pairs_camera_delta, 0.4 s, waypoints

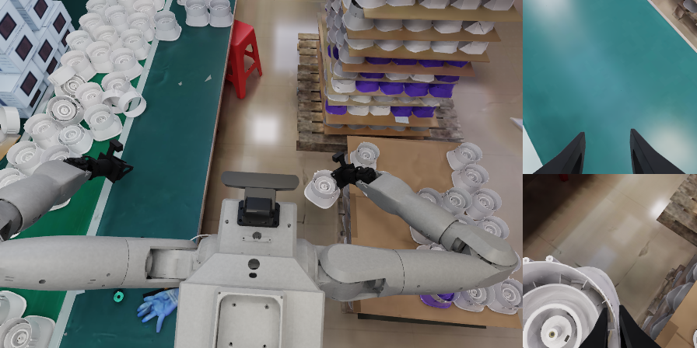R 311 1 1356, -39 -8 92, 81 -50 30, 9. L -501 -30 1176, 39 -8 92, 79 54 -29, 35. Camera 1496, 1 -49 -87

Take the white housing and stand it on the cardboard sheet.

R: position x=+154 y=+63 z=+12 rotation rx=-0.3 ry=+9.5 rz=+16.4 grip=-9 | L: position x=-162 y=+41 z=-10 rotation rx=-0.4 ry=-10.5 rz=-19.2 grip=+1
